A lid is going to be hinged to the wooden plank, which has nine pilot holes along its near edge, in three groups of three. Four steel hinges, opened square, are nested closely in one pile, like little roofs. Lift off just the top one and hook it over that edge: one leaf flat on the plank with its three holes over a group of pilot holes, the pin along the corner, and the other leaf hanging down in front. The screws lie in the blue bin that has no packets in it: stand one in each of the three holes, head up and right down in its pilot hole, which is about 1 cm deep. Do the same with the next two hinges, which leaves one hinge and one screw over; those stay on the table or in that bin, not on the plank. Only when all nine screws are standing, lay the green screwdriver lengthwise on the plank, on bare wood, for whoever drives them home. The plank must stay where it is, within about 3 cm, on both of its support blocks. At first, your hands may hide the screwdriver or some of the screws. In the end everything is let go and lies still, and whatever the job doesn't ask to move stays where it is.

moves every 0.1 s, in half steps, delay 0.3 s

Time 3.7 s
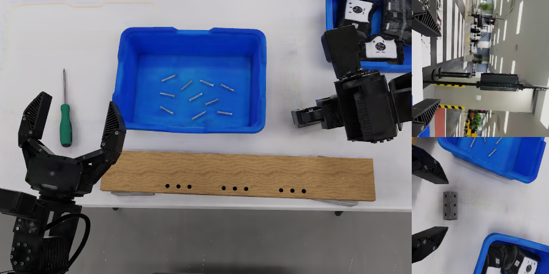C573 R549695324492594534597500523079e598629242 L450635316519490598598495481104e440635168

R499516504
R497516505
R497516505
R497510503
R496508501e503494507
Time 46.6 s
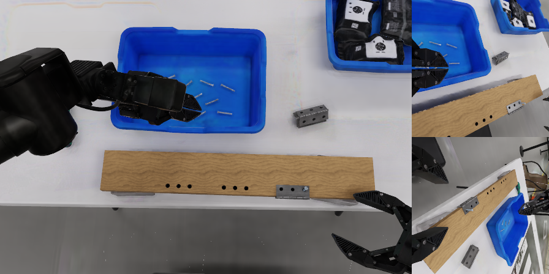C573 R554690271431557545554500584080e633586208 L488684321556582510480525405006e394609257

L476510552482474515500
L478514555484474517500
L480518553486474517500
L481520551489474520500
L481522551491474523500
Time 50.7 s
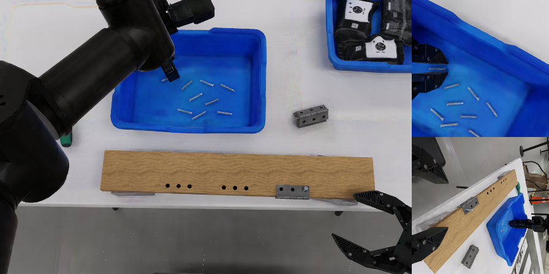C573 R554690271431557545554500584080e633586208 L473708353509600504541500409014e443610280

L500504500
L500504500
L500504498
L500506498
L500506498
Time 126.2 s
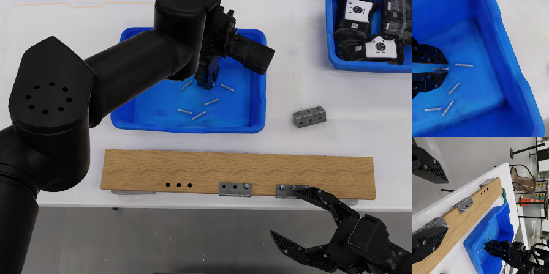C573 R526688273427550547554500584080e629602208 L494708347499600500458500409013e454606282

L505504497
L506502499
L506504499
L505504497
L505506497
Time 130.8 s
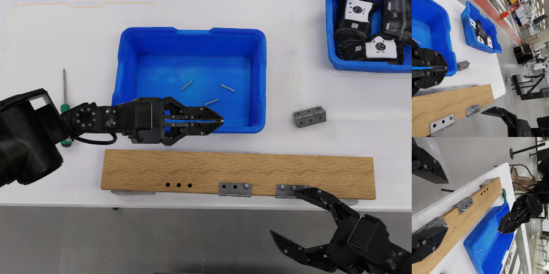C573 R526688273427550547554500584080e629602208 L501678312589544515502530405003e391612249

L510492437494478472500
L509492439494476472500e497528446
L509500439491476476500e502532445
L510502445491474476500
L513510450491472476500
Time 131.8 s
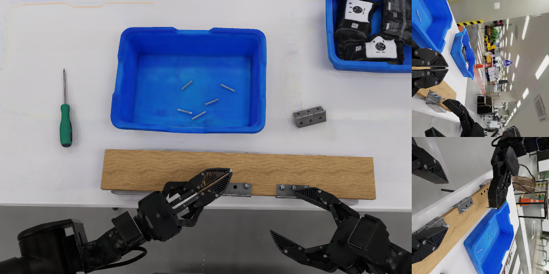C573 R526688273427550547554500584080e629602208 L505676287583504555555508417003e391625225

L502514498500494498500
L503514505500496498500
L505516503498496498500
L503516503500496498500
L503514503500496498500
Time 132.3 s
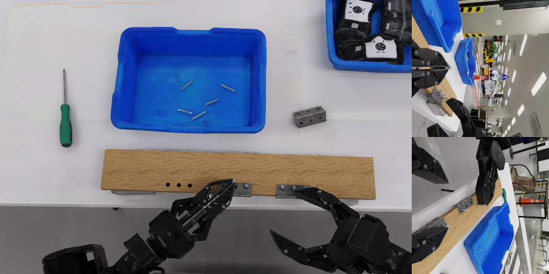C573 R526688273427550547554500584080e629602208 L506682284576501564564501424003e398633221

L502512502500496498500
L502508500
L502506500
L500502500
L502500500
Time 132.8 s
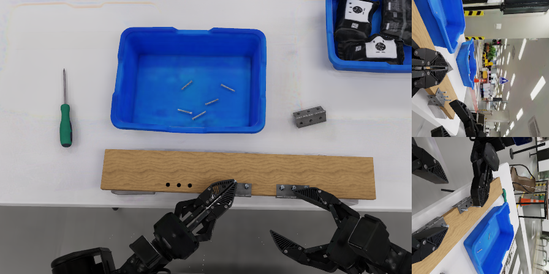C573 R526688273427550547554500584080e629602208 L507685285574500567567500426003e402636220

hold
hold
hold
hold
hold
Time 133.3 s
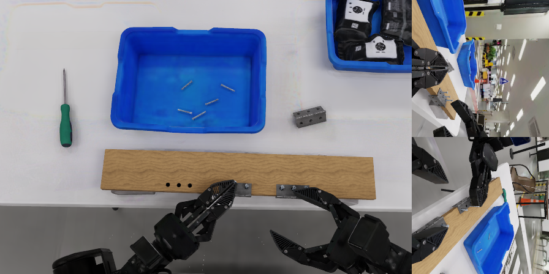C573 R526688273427550547554500584080e629602208 L507686285574500567567500426003e403636220

hold
L500502498
L499504496
L498508498
L500510498
L500508498
L500506498
hold
L502502500
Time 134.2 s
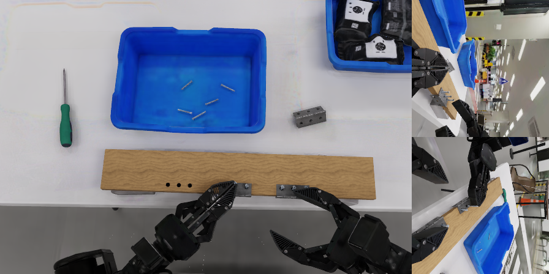C573 R526688273427550547554500584080e629602208 L507687285574500567567500426003e404637220

hold
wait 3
L498502500
hold
L498502500
L498502500
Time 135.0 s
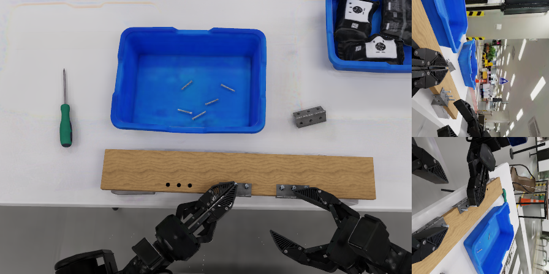C573 R526688273427550547554500584080e629602208 L507688285574500567567500426003e404638220

hold
L500504500
hold
L500504500
hold
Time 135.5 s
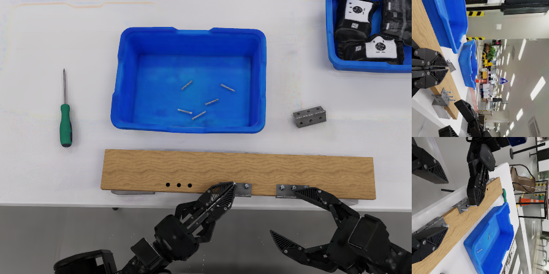C573 R526688273427550547554500584080e629602208 L506689285574500567567500426003e405638220

L500504500
hold
L498504500
hold
L500504500
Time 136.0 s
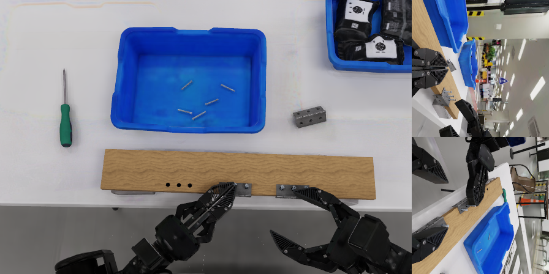C573 R526688273427550547554500584080e629602208 L507689284574500567567500426003e405638219

L500504500
L500506500
L500506500
L500508500
L500506500
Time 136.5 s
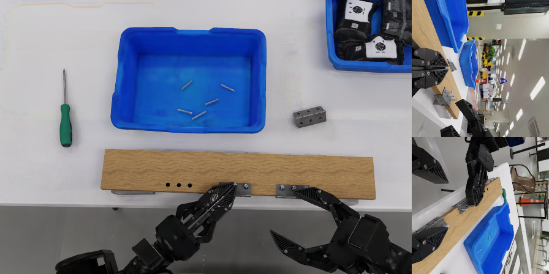C573 R526688273427550547554500584080e629602208 L507690284574500567567500426003e406638219

L500506500
hold
hold
hold
hold
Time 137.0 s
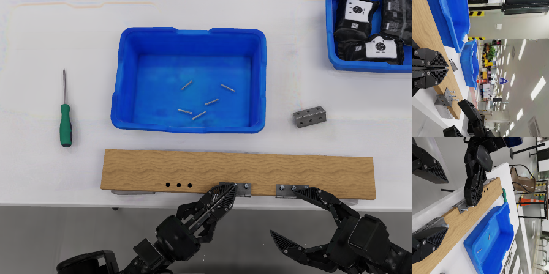C573 R526688273427550547554500584080e629602208 L507691284574500567567500426003e407639219

L500500500500500500514
L500500500500500500511
L500500500500500500508
hold
hold
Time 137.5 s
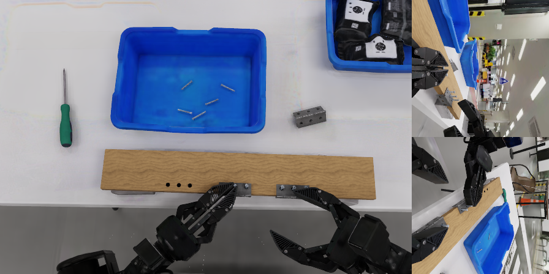C573 R526688273427550547554500584080e629602208 L507691284574500567567500426009e406639219

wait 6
L490478500490504506500
L480454500482508515500
L473442523481510520500
L477446540479512522500
L477458556480510524500
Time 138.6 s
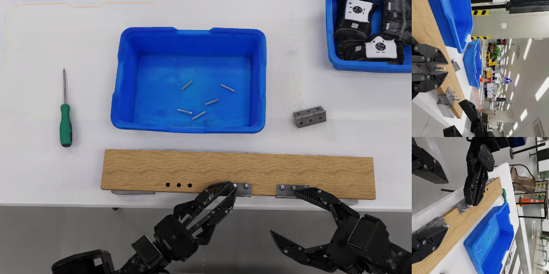C573 R526688273427550547554500584080e629602208 L505690284575507566566499425013e402635220

L480466563483508523500
L481474568485506523500
L480482571485506523500
L482486572485506523500
L481490576484504525500
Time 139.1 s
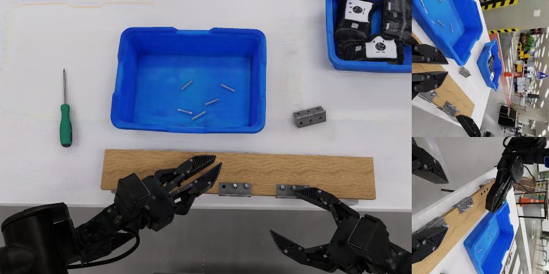C573 R526688273427550547554500584080e629602208 L498683296575536555561496420013e385616229

L481494576484504525500
L485492577484506525500e527506555
L480500580484504527500e538510562
L482500582484500525500
L482506580482500527500
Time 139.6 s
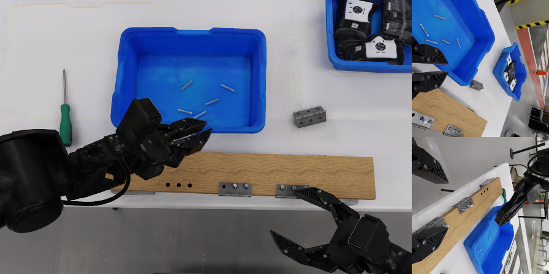C573 R526688273427550547554500584080e629602208 L493683312566562543557495418013e386610242

L481510578482500527500
L481512578481498529500
L480518573479496530500
L482522572481494531500
L477526567483494531500
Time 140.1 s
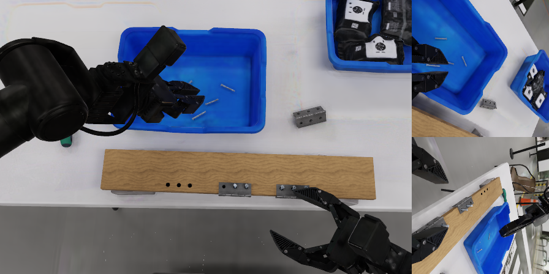C573 R526688273427550547554500584080e629602208 L489686330549582528557494418013e400611260

L483518541489496520500
L485520531492494519500
L484530525489492520500
L493526523492494517500
L485520521495496515500
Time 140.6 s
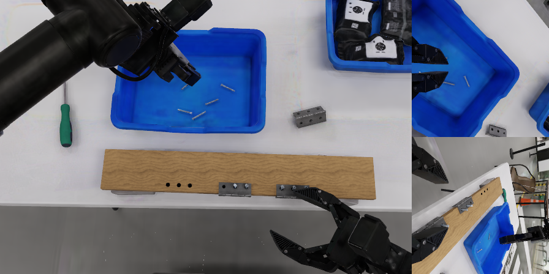C573 R526688273427550547554500584080e629602208 L486692344528595516561496421013e421606278

L487512512496498509500
L494510507499498506500
L492514507499496506500
L497514503497498505500
L497514503497498505500
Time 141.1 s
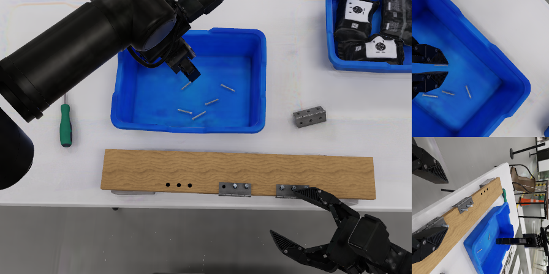C573 R526688273427550547554500584080e629602208 L484698348516598511564498423013e435603283

L497512505499498506500
L497512505499498506500
L495508505
L497502503
L498500502
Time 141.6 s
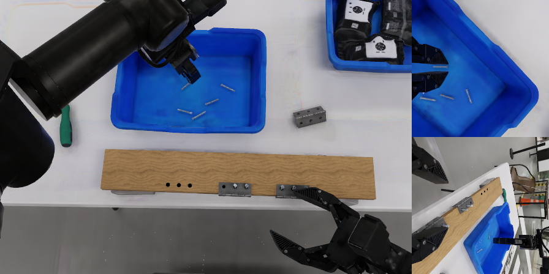C573 R526688273427550547554500584080e629602208 L484702348512599509565499424013e441604283

L498498502
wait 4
L498506502
L498512502
L500514500498500502500
L503516497
L502514498
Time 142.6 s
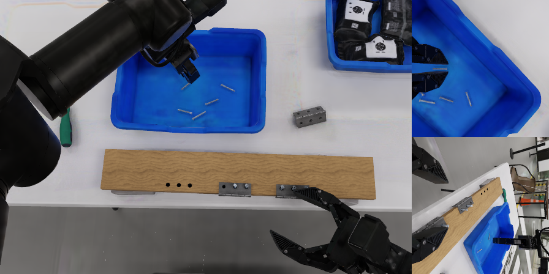C573 R526688273427550547554500584080e629602208 L483702349510599509566500425013e443604284

L498512500500498502500
L503516497
L503518497
L501516496
L501512496
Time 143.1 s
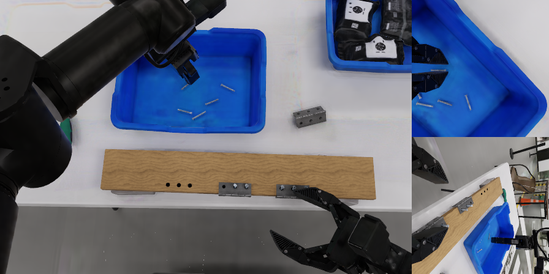C573 R526688273427550547554500584080e629602208 L483705350509599509566501425013e446604283

L503508497
L503508497
L505506497
L503506495
L503506497
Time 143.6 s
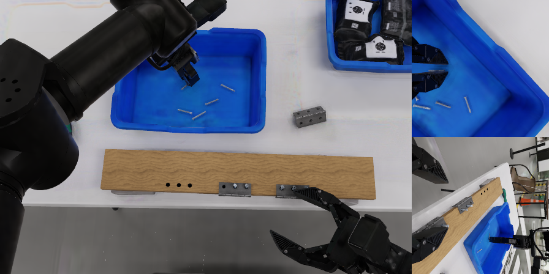C573 R526688273427550547554500584080e629602208 L482708350509599509566501425013e448605283

L503508497
L503508497
L500500500
hold
hold
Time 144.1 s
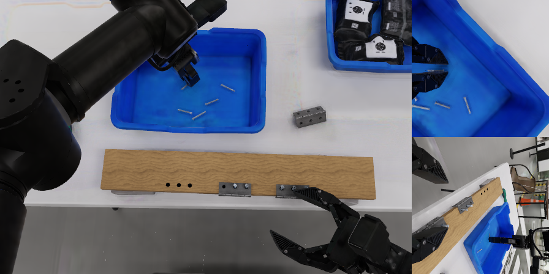C573 R526688273427550547554500584080e629602208 L483708350509599509566501425013e449605283

hold
L500502500500500500495
L500502500500500500495
L500502500500500500495
L500500500500500500495
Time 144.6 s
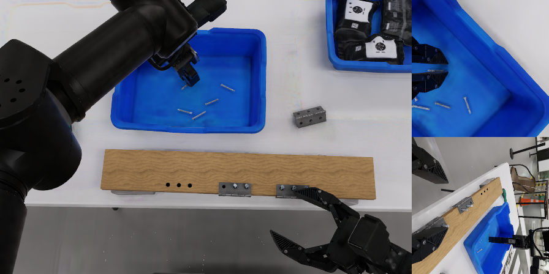C573 R526688273427550547554500584080e629602208 L482708350509599508566500425013e449605283

L500500500500500500495
hold
hold
hold
hold
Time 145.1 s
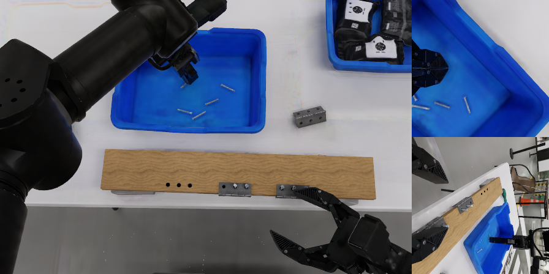C573 R526688273427550547554500584080e629602208 L483708350509599508566500425000e449605283

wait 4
L500502500500500500514
L500502500500500500514
L500500498500500500512
L503500495500500500505
L503502497
hold
hold
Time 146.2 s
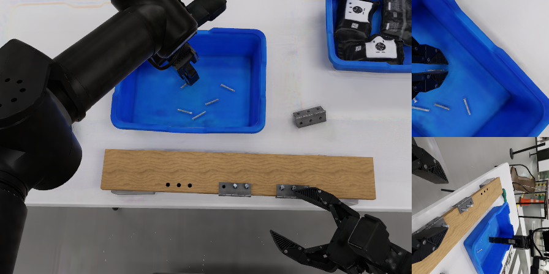C573 R526688273427550547554500584080e629602208 L482708350509599509566501425013e449605283

L504498501
L502494500
L502488500
L498480502
L497474503
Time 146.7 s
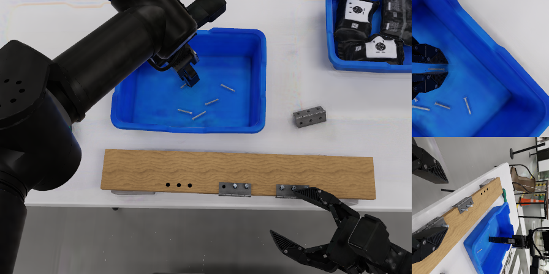C573 R526688273427550547554500584080e629602208 L483709350509599508566501425014e449605283

L497482503
L499494504
hold
hold
hold
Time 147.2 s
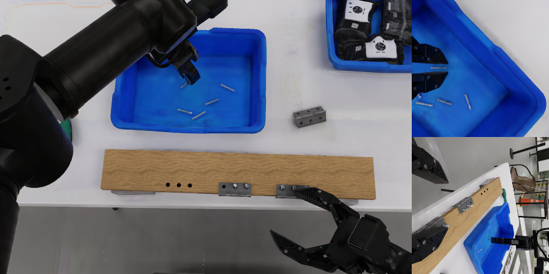C573 R526688273427550547554500584080e629602208 L483705349509599508566501425014e446604283

hold
L498488498504502491500
L495478493508506481500
L495486493501502494500
L510496494495496511500
L517498498498498510500
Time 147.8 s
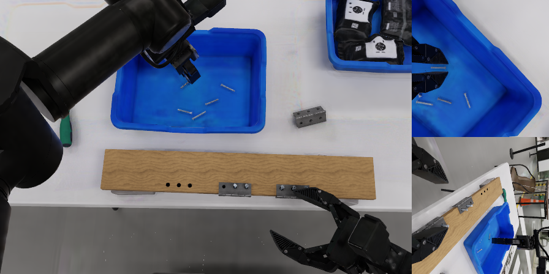C573 R526688273427550547554500584080e629602208 L482703350513599511565499424014e443604283

L495500503
L489502502
L494502501
L494502499
L496500499
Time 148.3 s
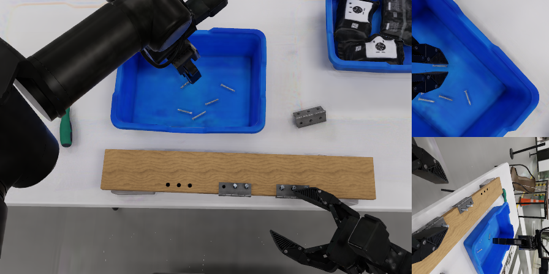C573 R526688273427550547554500584080e629602208 L484702349511599510566500425014e442604283

hold
hold
hold
L498506502
L498512502
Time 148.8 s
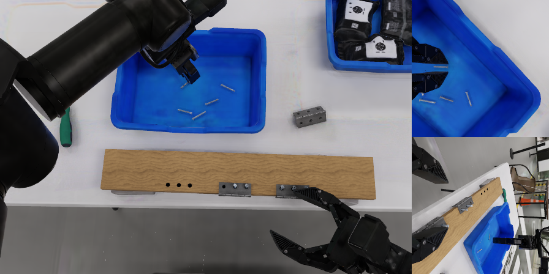C573 R526688273427550547554500584080e629602208 L483702349510599510566501425014e442604283

L500514502
L504516499
L502516500
L500516498
L502514498
L504516499
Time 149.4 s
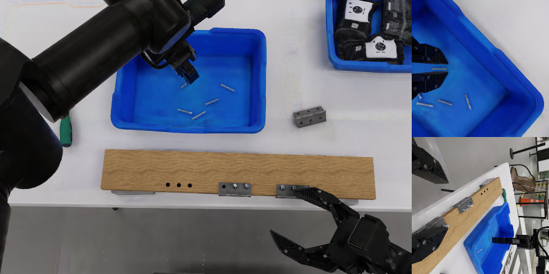C573 R526688273427550547554500584080e629602208 L482704350510599510566501425014e443605283

L504510499
L503508497
L502508498
L502508498
L503506497
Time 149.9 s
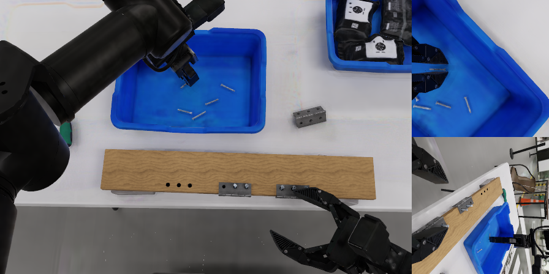C573 R526688273427550547554500584080e629602208 L482707350510599510566501425014e445606283

L505504497
L504506499
L504504499
L503506497
L502506498
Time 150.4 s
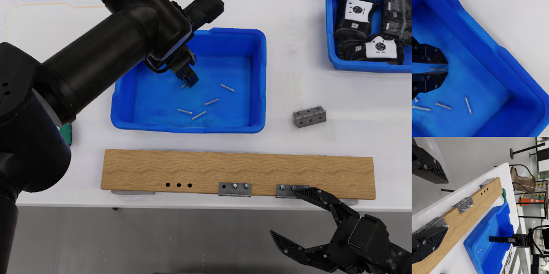C573 R526688273427550547554500584080e629602208 L482708350510599510566501425014e446606283

L504504499
L504504499
L500500500
hold
hold
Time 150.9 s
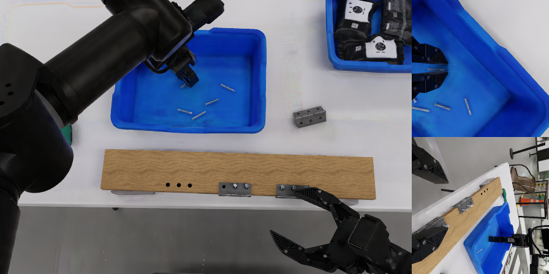C573 R526688273427550547554500584080e629602208 L482709350510599510566501425014e446606282

hold
L500500500500500500495
L500500500500500500495
L500500500500500500495
L500500500500500500495
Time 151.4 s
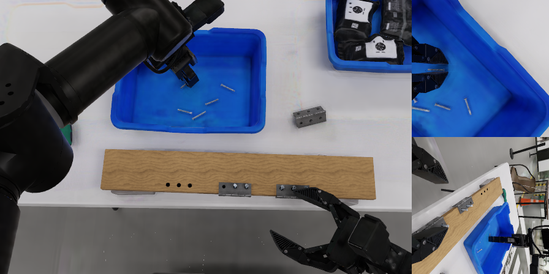C573 R526688273427550547554500584080e629602208 L482709350510599510566501425014e446606282

L500500500500500500495
L500500500500500500495
L500500502
hold
hold
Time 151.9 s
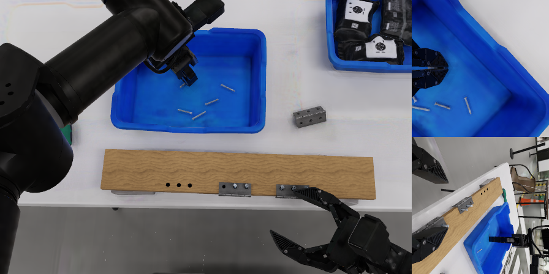C573 R526688273427550547554500584080e629602208 L482709350510599510566500425003e446606282

L500500498500500500506
hold
hold
hold
L501480496502500492500
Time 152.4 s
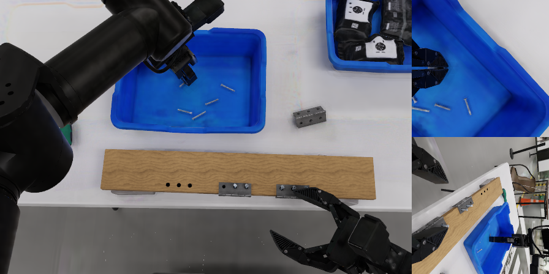C573 R526688273427550547554500584080e629602208 L482709350510599510566501425003e445606282

L501458494503502486500
L502448490505504477500
L514450483506506471500
L511458478509506469500
L516462473509506467500
L513468470509504469500
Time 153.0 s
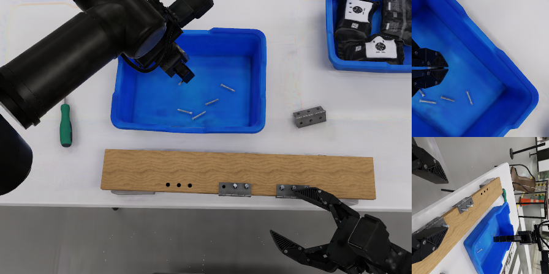C573 R526688273427550547554500584080e629602208 L482701348522597512565494424003e431606280

L513470470509504469500
L513472468509504469500
L510474465511504470500
L512474462511504470500
L512474462510502472500
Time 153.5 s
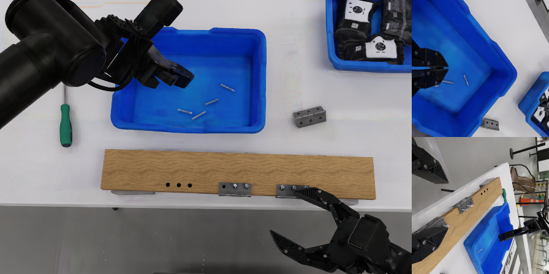C573 R526688273427550547554500584080e629602208 L484693342549585518559483421003e409609270

L512474462512502472500
L513476460513502470500
L511480457513500470500e467518437
L509480457514500472500
L510480455516500473500
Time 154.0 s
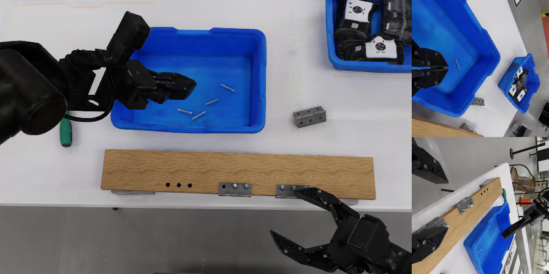C573 R526688273427550547554500584080e629602208 L487685334570567526552478418003e395611255

L512480455516500473500
L513484450516498473500
L511484449516498473500
L510488445516496475500
L510490443518496475500
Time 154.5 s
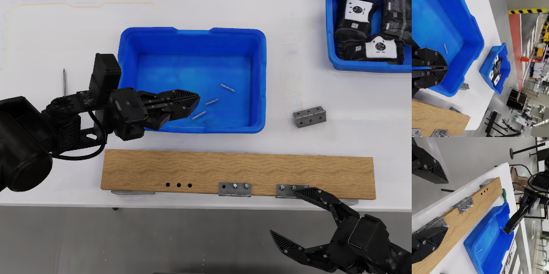C573 R526688273427550547554500584080e629602208 L490679324584542535547478414003e389615241

L512492437517494477500
L516492436517492477500
L517490434519490478500
L515494432519488480500
L515498430516488483500
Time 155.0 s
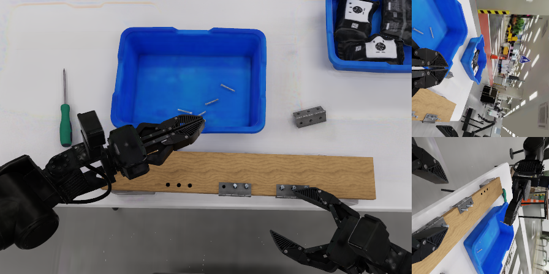C573 R526688273427550547554500584080e629602208 L493674310589515543545483413003e389621230

L515500432516488485500e535542442
L514508436515484487500e542546438
L512518443514480491500
L508516465507488495500
L506524483504488499500
